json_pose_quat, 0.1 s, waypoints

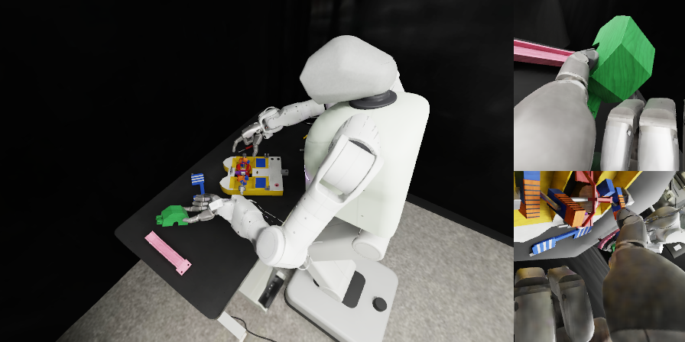R 492 -46 121, -13 58 -81, -96 -26 -3, 92, tips -62 -46 199, -62 -157 197, -24 -79 96, -4 -83 91, 16 -88 80. L 500 392 120, 53 82 20, 84 -49 -23, 50, tips -49 66 199, -49 127 200, -25 76 100, -5 79 94, 14 82 85. Camera -22 656 935, 36 -57 -74, -84 -54 0
{"right": {"position": [0.492, -0.046, 0.121], "rotation": [0.200, -0.759, 0.572, 0.238], "gripper": 0.092, "thumb": [-0.062, -0.046, 0.199], "index": [-0.062, -0.157, 0.197], "middle": [-0.024, -0.079, 0.096], "ring": [-0.004, -0.083, 0.091], "little": [0.016, -0.088, 0.080]}, "left": {"position": [0.500, 0.392, 0.120], "rotation": [0.450, -0.587, -0.234, -0.631], "gripper": 0.050, "thumb": [-0.049, 0.066, 0.199], "index": [-0.049, 0.127, 0.200], "middle": [-0.025, 0.076, 0.100], "ring": [-0.005, 0.079, 0.094], "little": [0.014, 0.082, 0.085]}}

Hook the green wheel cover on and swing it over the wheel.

{"right": {"position": [0.495, -0.047, 0.123], "rotation": [0.194, -0.719, 0.598, 0.295], "gripper": 0.095, "thumb": [-0.061, -0.047, 0.199]}, "left": {"position": [0.507, 0.388, 0.140], "rotation": [0.468, -0.556, -0.169, -0.666], "gripper": 0.035}}
